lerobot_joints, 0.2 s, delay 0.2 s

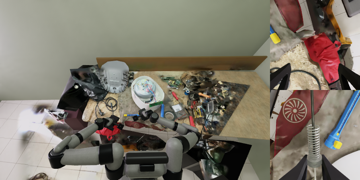R joints -38 44 -58 -128 -36 37 -73, 419 -24 89, 19 20 -96, 86 44 26, 20. L joints -60 89 -76 -132 -13 4 -47, 338 210 124, 19 -21 -96, -85 46 -27, 71. Camera -95 52 1135, 63 -2 -78, -2 -100 0
{"right_j1.pos": -38.5, "right_j2.pos": 44.4, "right_j3.pos": -57.8, "right_j4.pos": -127.5, "right_j5.pos": -36.2, "right_j6.pos": 36.5, "right_j7.pos": -72.7, "right_grip.pos": 23, "left_j1.pos": -60.2, "left_j2.pos": 88.8, "left_j3.pos": -75.8, "left_j4.pos": -131.7, "left_j5.pos": -13.3, "left_j6.pos": 3.8, "left_j7.pos": -47.0, "left_grip.pos": 79}

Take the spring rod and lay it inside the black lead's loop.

{"right_j1.pos": -34.7, "right_j2.pos": 41.9, "right_j3.pos": -52.4, "right_j4.pos": -123.3, "right_j5.pos": -36.1, "right_j6.pos": 8.7, "right_j7.pos": -59.5, "right_grip.pos": 0, "left_j1.pos": -56.4, "left_j2.pos": 86.9, "left_j3.pos": -67.5, "left_j4.pos": -118.1, "left_j5.pos": -24.8, "left_j6.pos": -29.2, "left_j7.pos": -32.3, "left_grip.pos": 64}
